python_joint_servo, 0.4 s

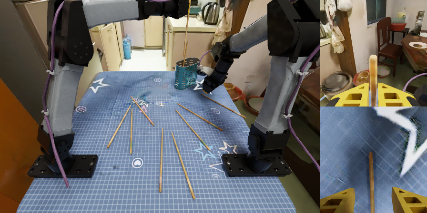R joints 6 107 71 -39 -5 -34, 384 -253 51, 23 12 -97, 65 -75 6, 35. L joints -37 121 120 -3 19 3, 476 -110 394, 57 -82 -7, -82 -56 -3, 4. Camera -237 4 478, 76 -1 -66, -1 -100 0
right.servo_j([0.110, 1.873, 1.232, -0.687, -0.094, -0.602])
right.gripper.move(0.035)
left.servo_j([-0.637, 2.115, 2.096, -0.048, 0.330, 0.050])
left.gripper.move(0.004)

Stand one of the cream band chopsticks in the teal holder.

right.gripper.move(0.036)
left.servo_j([-0.642, 2.168, 2.046, 0.061, 0.337, 0.023])
left.gripper.move(0.000)
